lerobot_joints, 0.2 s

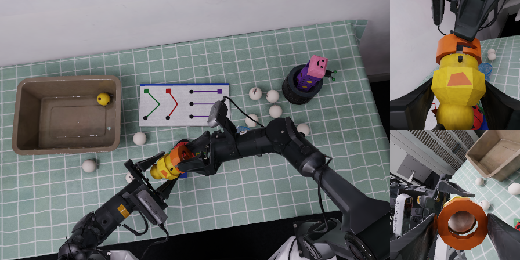R joints 24 88 -53 80 59 -67, 239 11 240, -2 92 -39, 68 -28 -68, 61. L joints -25 75 -12 38 -56 1, 226 59 204, 55 -82 -15, -81 -47 -36, 58. Camera 123 6 1002, 22 -3 -97, -14 -99 0
{"right_j1.pos": 24.2, "right_j2.pos": 88.1, "right_j3.pos": -52.8, "right_j4.pos": 80.3, "right_j5.pos": 58.7, "right_j6.pos": -67.1, "right_grip.pos": 61, "left_j1.pos": -25.5, "left_j2.pos": 74.7, "left_j3.pos": -12.4, "left_j4.pos": 37.7, "left_j5.pos": -56.0, "left_j6.pos": 0.5, "left_grip.pos": 58}

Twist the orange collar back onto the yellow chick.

{"right_j1.pos": 24.1, "right_j2.pos": 87.8, "right_j3.pos": -52.9, "right_j4.pos": 80.2, "right_j5.pos": 59.3, "right_j6.pos": -66.8, "right_grip.pos": 50, "left_j1.pos": -25.3, "left_j2.pos": 74.6, "left_j3.pos": -12.2, "left_j4.pos": 37.7, "left_j5.pos": -55.3, "left_j6.pos": 0.4, "left_grip.pos": 47}
